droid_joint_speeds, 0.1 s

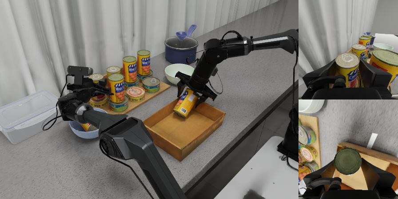R joints 39 96 -79 -10 61 118, 330 -86 65, 31 3 -95, -92 -24 -30, 66. L joints 0 140 -121 -89 59 97, 611 111 108, 53 -84 -13, -84 -54 0, 53. Camera -145 590 623, 58 -58 -57, -71 -71 0

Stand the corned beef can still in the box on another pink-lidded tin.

[0.00, -0.01, 0.02, 0.00, -0.02, 0.00, 0.75, 0.00, 0.01, 0.03, -0.02, 0.00, 0.04, 0.32]
